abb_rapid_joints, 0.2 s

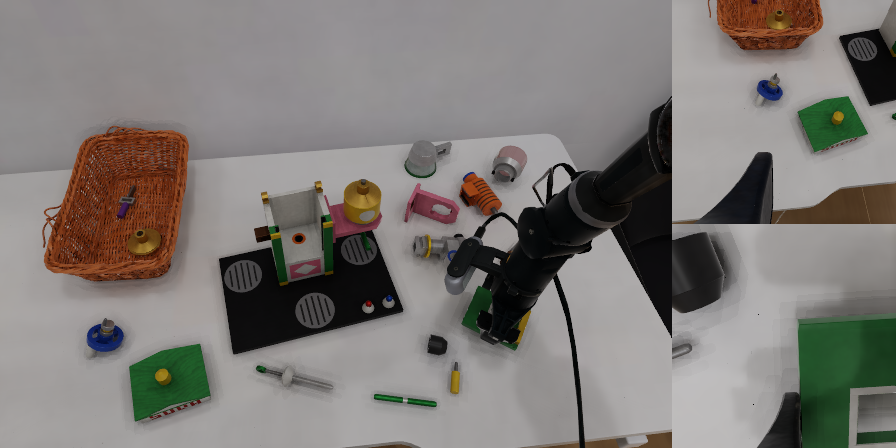R joints 5 125 -50 1 15 -51, 305 -282 39, 2 1 -100, 81 -59 1, 71. L joints 0 -1 -30 -7 72 2, 91 283 357, 77 -10 -63, -10 -99 2, 100. Camera 8 -5 695, 60 -7 -80, -11 -99 0
T_ROB_R: MoveAbsJ [4.5,125.4,-50.4,1.0,15.0,-51.4], vmax, fine, tool0;
T_ROB_R: g_MoveTo 71.5;
T_ROB_L: MoveAbsJ [0.3,-1.0,-30.3,-6.5,72.1,2.1], vmax, fine, tool0;
T_ROB_L: g_MoveTo 99.8;

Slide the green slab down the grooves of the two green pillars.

T_ROB_R: MoveAbsJ [4.3,117.7,-49.3,0.6,22.9,-50.7], vmax, fine, tool0;
T_ROB_R: g_MoveTo 30.0;
